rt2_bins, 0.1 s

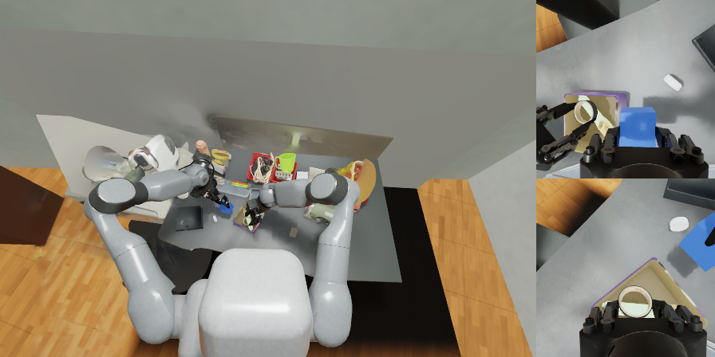R 405 43 53, -12 35 -93, 90 43 5, 47. L 462 159 114, -14 -29 -95, 42 85 -32, 49. Camera 42 -46 1295, 44 -1 -90, 2 -100 2

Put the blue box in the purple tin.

0 128 128 128 128 128 128 249 128 128 128 128 128 128 235
